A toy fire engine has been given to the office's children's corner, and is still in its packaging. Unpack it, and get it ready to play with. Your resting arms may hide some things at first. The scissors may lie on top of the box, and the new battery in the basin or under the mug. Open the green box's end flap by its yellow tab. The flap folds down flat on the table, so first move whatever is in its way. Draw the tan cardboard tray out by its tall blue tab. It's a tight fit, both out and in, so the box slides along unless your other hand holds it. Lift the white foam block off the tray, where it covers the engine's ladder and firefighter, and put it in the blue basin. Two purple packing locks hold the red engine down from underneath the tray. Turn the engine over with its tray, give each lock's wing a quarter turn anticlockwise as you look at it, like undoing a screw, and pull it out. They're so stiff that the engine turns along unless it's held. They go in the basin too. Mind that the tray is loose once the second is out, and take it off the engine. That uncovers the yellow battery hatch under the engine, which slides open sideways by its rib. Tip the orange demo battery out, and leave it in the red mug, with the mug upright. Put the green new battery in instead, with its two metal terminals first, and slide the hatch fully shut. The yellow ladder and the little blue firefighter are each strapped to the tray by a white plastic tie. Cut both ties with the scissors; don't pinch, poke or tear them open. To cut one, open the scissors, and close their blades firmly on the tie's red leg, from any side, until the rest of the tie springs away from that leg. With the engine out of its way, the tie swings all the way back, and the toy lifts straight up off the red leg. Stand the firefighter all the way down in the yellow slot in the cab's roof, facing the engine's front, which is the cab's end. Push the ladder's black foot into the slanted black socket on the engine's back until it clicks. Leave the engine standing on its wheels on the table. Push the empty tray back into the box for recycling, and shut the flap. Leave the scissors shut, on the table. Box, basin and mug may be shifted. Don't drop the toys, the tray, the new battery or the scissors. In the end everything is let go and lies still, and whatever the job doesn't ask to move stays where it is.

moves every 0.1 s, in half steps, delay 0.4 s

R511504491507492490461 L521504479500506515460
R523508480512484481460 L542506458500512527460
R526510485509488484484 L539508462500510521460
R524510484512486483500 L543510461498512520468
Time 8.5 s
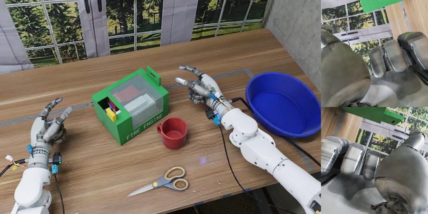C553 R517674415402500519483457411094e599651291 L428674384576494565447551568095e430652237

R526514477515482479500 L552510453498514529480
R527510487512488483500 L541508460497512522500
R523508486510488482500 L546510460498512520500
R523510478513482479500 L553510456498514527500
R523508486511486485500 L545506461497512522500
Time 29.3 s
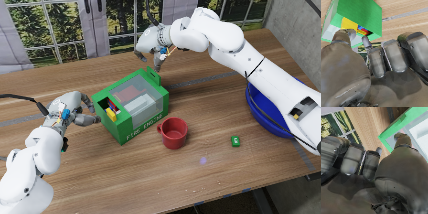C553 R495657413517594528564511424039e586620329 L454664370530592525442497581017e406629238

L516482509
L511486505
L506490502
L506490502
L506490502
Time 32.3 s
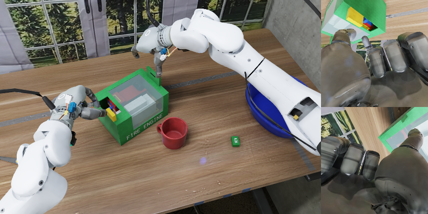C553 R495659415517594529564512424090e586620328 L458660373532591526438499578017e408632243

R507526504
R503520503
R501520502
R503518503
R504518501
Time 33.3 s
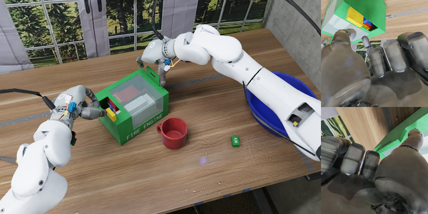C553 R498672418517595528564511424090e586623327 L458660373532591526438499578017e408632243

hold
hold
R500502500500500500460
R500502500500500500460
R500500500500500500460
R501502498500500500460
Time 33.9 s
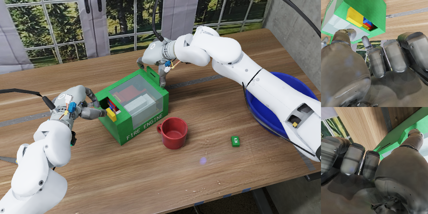C553 R498673418517595527564511424090e586623327 L458660373532591526438499578017e408632243

R501502498500500500460
R501502498500500500460
hold
hold
hold
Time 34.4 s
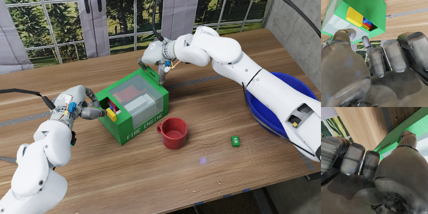C553 R498673418517595528564511424066e586623327 L458660373532591526438499578017e408632243

hold
L502508501501498498540
L505514504501498498540
L510536507498496499525
L514550508498496499507
L517550507
L511542505
L510536503
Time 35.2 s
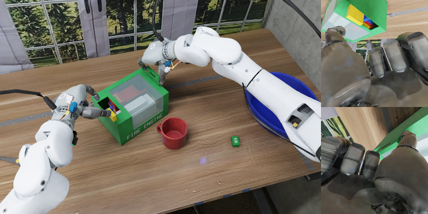C553 R498673418517595528564511424066e586623327 L459661374532591528437498578055e409633244

L510532501498498501500
L506526500
L506524500
L501520502
L506520502
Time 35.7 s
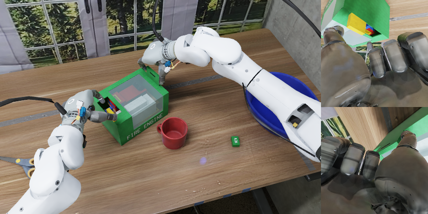C553 R498673418517595528564511424066e586623327 L462669376532591528436498577059e413637245

L506522502
L504520501
L502514499
L501510498
L501508498
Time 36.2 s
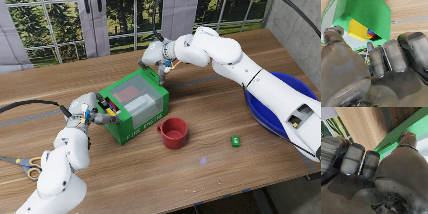C553 R498673418517595528564511424066e586623327 L463672377531591528435498576059e415638246

L499508498
L499508498
L499508498
L499508498
L499508498
L501506498
L501504498
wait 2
L501502498498500499495
L501502498498500499495
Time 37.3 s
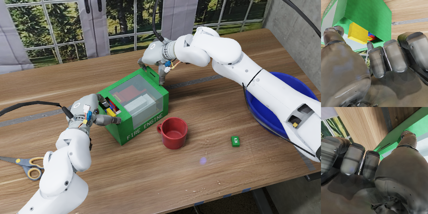C553 R498673418517595528564511424066e586623327 L463674377531591528435498576059e415639247

L500502500500500500489
L500500500500500500489
L500500500500500500489
L500500500500500500489
L500500500500500500489
L498500499500500500489
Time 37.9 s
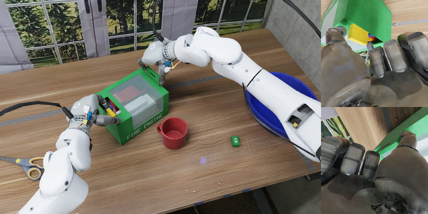C553 R498673418517595528564511424066e586623327 L463674377531591528435499576046e415639247

L498500499500500500495
L498500499500500500495
L498500499500500500495
L498500499500500500505
hold
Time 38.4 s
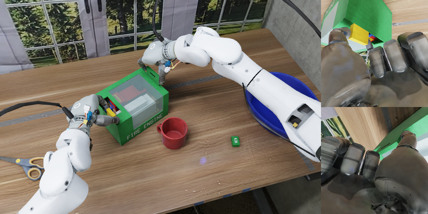C553 R498673418517595528564511424066e586623327 L464674377531591527436499577037e415639246

hold
L476502482497500503500
L455504463494500506500
L443512453493498508500
L443518453493498510500
L445528454491498510500
L445536454491500510500
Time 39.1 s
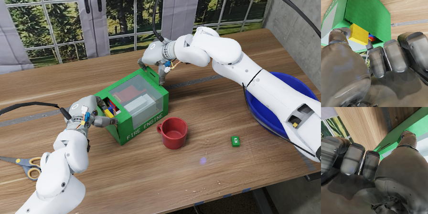C553 R498673418517595528564511424066e586623327 L461674375530592526436499577037e413638244

L447544455491500510500
L448552457491498510500
L455560461491498508500
L457566464491498508500
L462574466489498509500
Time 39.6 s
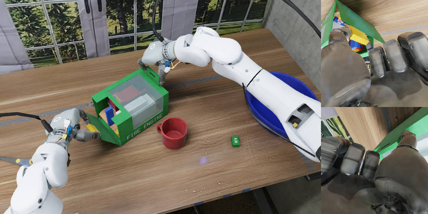C553 R498673418517595528564511424066e586623327 L448679364523595521436498577037e407631235

L471572470489498509500
L483552480492500506500
L491542487495500503500
L495540490495500503500
L495538490
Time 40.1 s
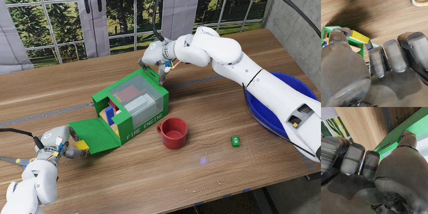C553 R498673418517595528564511424066e586623327 L438692357515598515436498577037e405628229

L498530493497500503500
L499524496
L501522496498500501500
L501518498
L502518499498500501500
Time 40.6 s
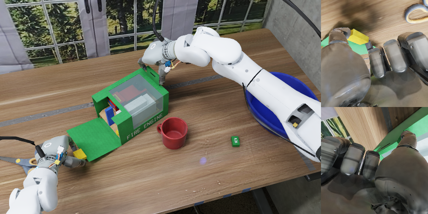C553 R498673418517595528564511424066e586623327 L435701354512599512436499576037e406629229

L502518499
L502516499498500501500
L502510499
L504506499
L504504499
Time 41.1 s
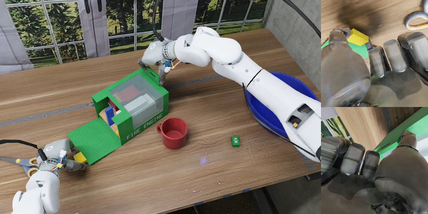C553 R498673418517595528564511424066e586623327 L435705353510599511435499576037e407631229

L504502499
L504502499
L504502499
L504502499
L504502499
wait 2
L502502501500502500517
L502500501500502500517
L502500501500500500509
L498496501
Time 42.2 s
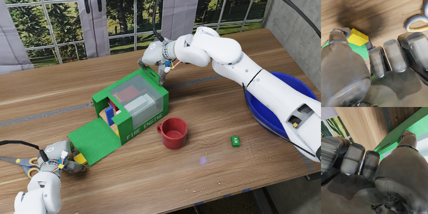C553 R498673418517595528564511424066e586623327 L434707353510599510435499576037e407631229

L499496504
L499496504
L496472501
L492448500
L499440516509500490500
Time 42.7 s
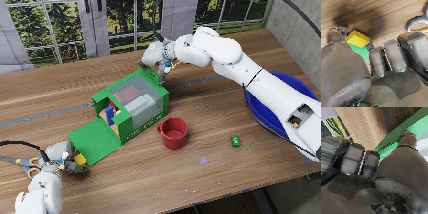C553 R498673418517595528564511424066e586623327 L435707353510599509435499576048e407631229

L508446534518500482500
L512456543523500478500
L513464546525498474500
L515468546525498472500
L515470546525498474500
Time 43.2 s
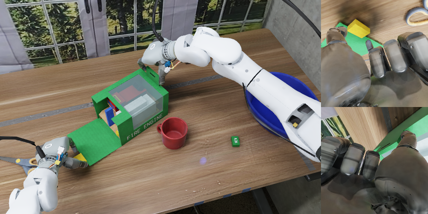C553 R498673417517595528564511424066e586623327 L437698355517598514436500577048e406630228

L513470548523498473500
L515470548523498472500
L511472545523498473500
L509476538519498479500
L505480533515496484500
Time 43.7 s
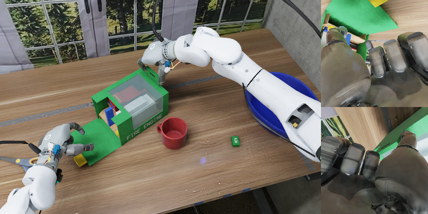C553 R498673417517595528564511424066e586623327 L444690366540586533436500577048e409634228

L497484522511498493500
L497486516509498492500
L499486518509498492500
L501488517509498492500
L499488516506498494500
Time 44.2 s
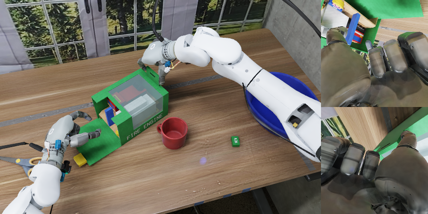C553 R498673417517595528564511424066e586623327 L448685374553573544436500577048e414640230

L500490515506500494500
L502488515506500494500
L500490515506498494500
L499492510506498495500
L496494505
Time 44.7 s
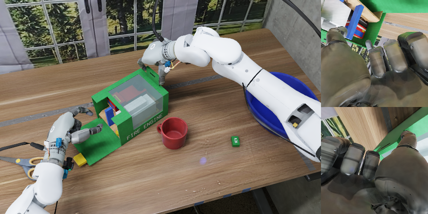C553 R498673417517595528564511424066e586623327 L449683377557566548436500577048e417643232

L493496502
L493496502
L493496502
L493496502
L493496502
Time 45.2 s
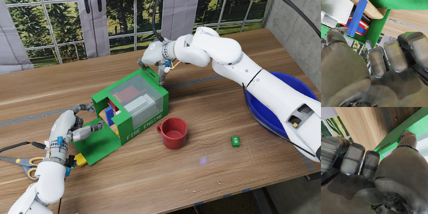C553 R498673417517595528564511424066e586623327 L450682379560562551436500576048e418644234

L493496502
L495496503
L495498503
L495498503
L498498501
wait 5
L515514513500500500481
L527526523498500499481
L531532522499500498492
L524528518
L518526516
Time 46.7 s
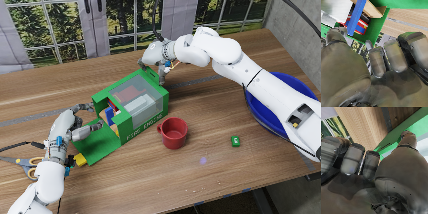C553 R498673417517595528564511424066e586623327 L450682380559562551435499576044e419644234

L517520513
L514516510
L512514508
L513514506
L513512506
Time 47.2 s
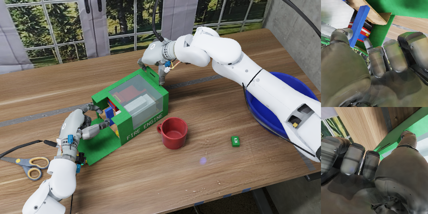C553 R498673417517595528564511424066e586623327 L455687385560562552435500576030e423647240

L513512506
L510512507
L507510504
L504506501
L502504499
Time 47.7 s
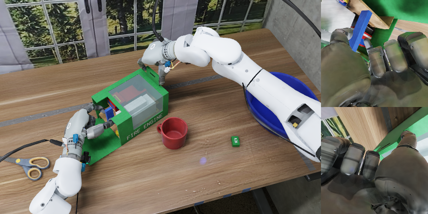C553 R498673417517595528564511424066e586623327 L458690387560562552435500576030e425649242

L502502499
L502502499
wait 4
L502502501498500499470
L502502501498500499470
L500500500500500500495
L502500501500500500495
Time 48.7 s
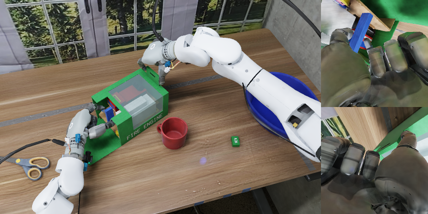C553 R498673417517595528564511424066e586623327 L459691388560562551435500576030e426649244

L502500501500500500495
hold
hold
hold
hold
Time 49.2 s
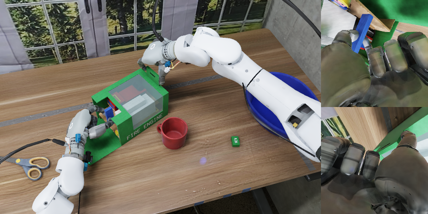C553 R498673417517595528564511424066e586623327 L459691388559562551435500576008e426649244

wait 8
R510500509 L495500494
R519500518 L490500491
R532500526 L482500484
R545500537 L474502482
R557500547501506498490 L468504480
R567498554501508496490 L465510479
R576498559502508494490 L459514477
R574498558502508494490 L459514475
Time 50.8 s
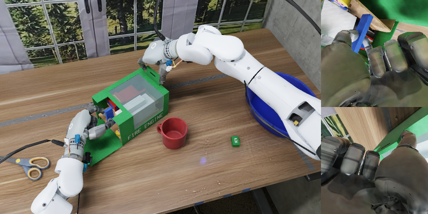C553 R499673419514595527566511426066e586621328 L459690386561561551436500577009e425648242

R567498554503506497490 L461510476
R566498551503506497490 L463506478
R566498551501506496490 L463508478
R566498551501506498490 L463506478
R561498548501506498490 L465506479
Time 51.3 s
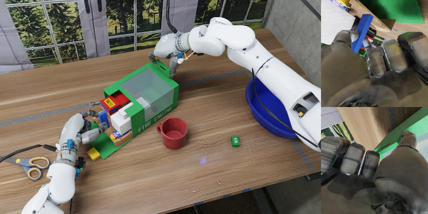C553 R508674427515595527566511426066e586617330 L454690382560561551436500577009e423647239

R552498541501506496490 L468504482
R544496534501506496490 L473504486
R532498524 L480502492
R522498517 L483498493
R520498517 L483498493
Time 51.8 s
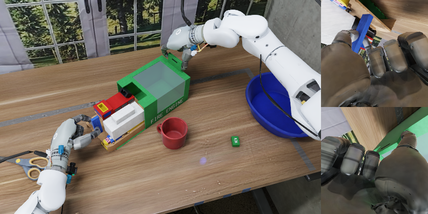C553 R519674436515595527566511425066e585611333 L449691377560562551436500576009e420646235

R524496518 L481500492
R522496517 L481498494
R520498517 L481498494
R520498517 L481498494
R519496514 L483498495
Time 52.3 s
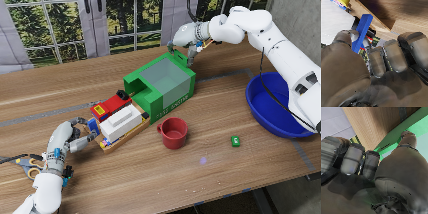C553 R524674440516595527564511424066e582607335 L446691375560562550435500576009e419645233

R516496509 L486498498
R512498508 L488498498
R509498505 L488498498
R509496505 L488498498
R509496505 L490498499
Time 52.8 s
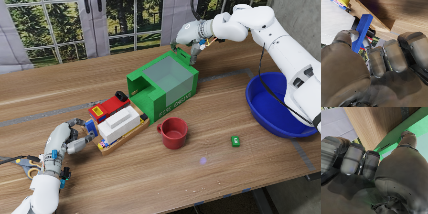C553 R526674442516595527564510424066e579604336 L445691374560562550435500576009e419644232

R509498505 L490498499
R509498505 L492498500
R509498505 L492498500
R509496505 L492498500
R509496505 L494500500
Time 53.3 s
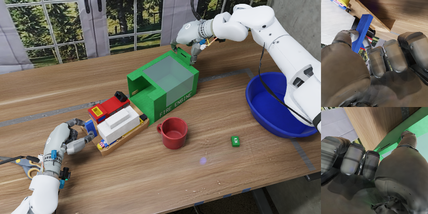C553 R526674442517595527564510424066e579604336 L445691374560562551435500576009e418644232

R509498505 L496500501
R509498505
R509498505
R507498504
R507498504
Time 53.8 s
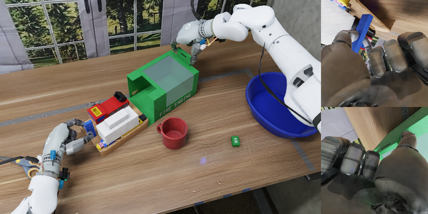C553 R527674443517595527564510424066e579604336 L444691374560562551435500576008e418644232

R505498504
R505498504
R503498503
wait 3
R500498500500500500530 L502500501500500500525
R500498500500500500530 L502500501500500500525
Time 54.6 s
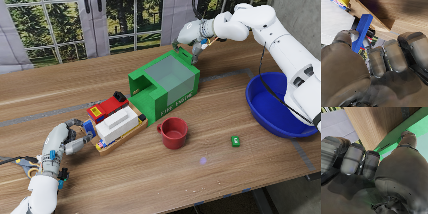C553 R528674443517595527564510424066e579604336 L443691374560562551435500576008e418644232

R498498499500500500523 L502500501500500500517
R492494500
R490494499
R488494498
R488494498
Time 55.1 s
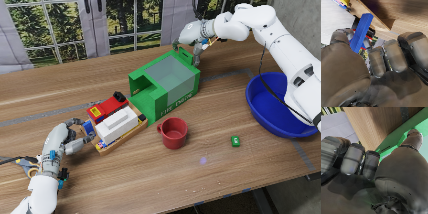C553 R529674443519595527563509423088e579604336 L443691374559562551435500576026e418644232

R488492498
R490492499
R483468493 L485484487
R476442482 L470468474
R454448465501496511500 L463466472497500503500
R438472450500494515500 L472474477494500506500
R438494442498496512500 L479476479494500506500
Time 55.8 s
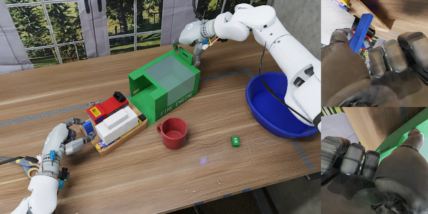C553 R530674443520594526563508423089e580605336 L443691374560562551435500576028e418644231

R438496442498496512500 L485482487490500512500
R436494441498496514500 L489488495487500517500
R437494439498496514500 L494484498485500516500
R456494457499498510500 L498484499490500512500
R455494457498498512500 L498482501490502512500
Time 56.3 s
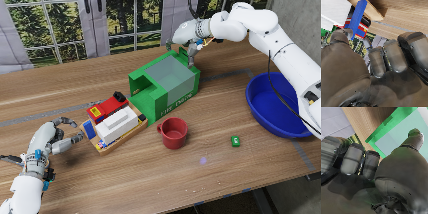C553 R520668432513596525563511423089e590613331 L436684369556568548434500575028e411637226

R451494449498498514500 L494488500487502517500
R440496438496496513500 L491482503486500519500
R457494456497496510500 L498486501490500512500
R455492457499496510500 L500490500490502512500
R447492448498498512500 L496494499487502517500
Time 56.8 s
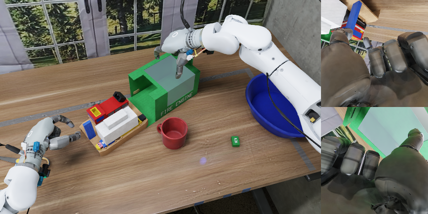C553 R509668421505597522562515423089e593622325 L434682368546580539434501575028e407631226

R436494435496496513500 L496488501483500520500
R452494452497496511500e506514487 L499488502490500514500
R455492457498498512500e506514487 L501490502490502512500
R452494450498498512500 L496496499487502515500
R439496433496496513500 L494490500484500518500
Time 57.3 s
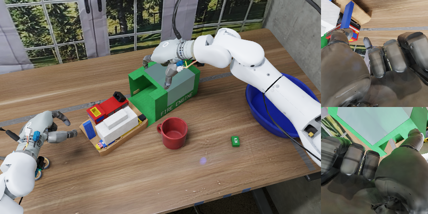C553 R500669410499598520561516423089e594627321 L432680368535588531434501575028e404627228

R454494453497496510500 L498490499490500514500
R456492453499496510500 L499490502490502512500
R449494447498498512500 L499496498485502514500
R437496433496496513500 L494492500484500518500
R454494453497498510500 L501490502490502512500
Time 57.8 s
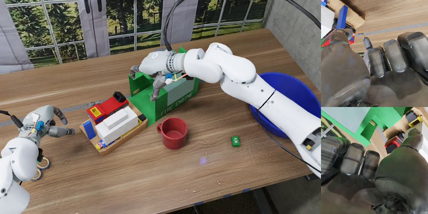C553 R490670399491598517560519422089e595633317 L431678369523595521434500575028e403624234

R458494454497498510500 L503492503490502512500
R454492451498498512500 L496496499487502515500
R451494448498496512500 L500494500490502514500
R459494456497496510500 L500494500491502510500
R468494467498498508500 L502498499491502508500
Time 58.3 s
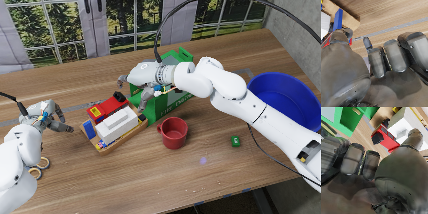C553 R481670389485598515559521422089e593638313 L429676368511599510434500575028e402622241

R479492479498498506500 L496494501487502517500
R487492488 L487492500480502525500
R492488493 L489488503477502527500
R492488493 L489490503480502525500
R492490493 L491492501483502520500
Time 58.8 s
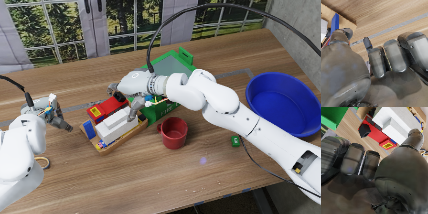C553 R473671381479597513558523422089e591642310 L428675368500600501435500576028e402619248

R492488493 L490494499484502518500
R491488495 L487494500484502518500
R491490495 L487492500483504520500
R493490496 L492496500490502514500
R493490496 L496498501496500505500
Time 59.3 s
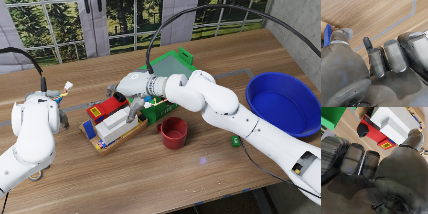C553 R473671380479597513558523422089e591642310 L425672368480597485436499577028e403614260

R493490496 L496504499e497488503
R493490496 L497504497e497488503
R493490496 L494502498
R495492496 L497502497
R495492496 L499502498
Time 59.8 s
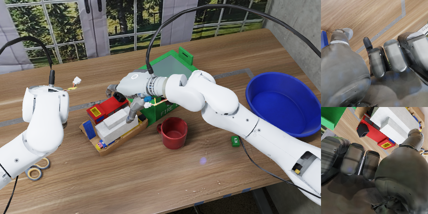C553 R473671380479597513558523422089e591642310 L424671368470593477437499578028e404611266

R497496497 L497504497
R497496497 L497502497
L497502497
L499504498
L499504498
